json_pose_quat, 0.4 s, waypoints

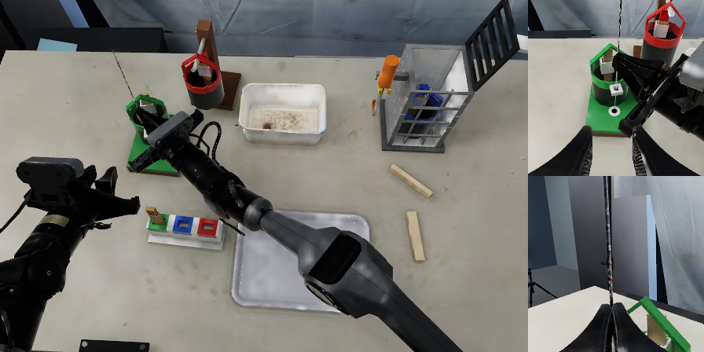R 453 275 158, 66 74 10, 75 -66 -3, 1. L 295 295 228, 87 -3 -50, -4 -100 0, 27. Camera -3 4 850, 44 5 -90, 5 -100 -3
{"right": {"position": [0.453, 0.275, 0.158], "rotation": [0.314, -0.616, -0.267, -0.671], "gripper": 0.001}, "left": {"position": [0.295, 0.295, 0.228], "rotation": [0.009, 0.865, -0.017, 0.501], "gripper": 0.027}}

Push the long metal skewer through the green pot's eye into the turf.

{"right": {"position": [0.452, 0.276, 0.148], "rotation": [0.315, -0.615, -0.266, -0.672], "gripper": 0.000}, "left": {"gripper": 0.028}}
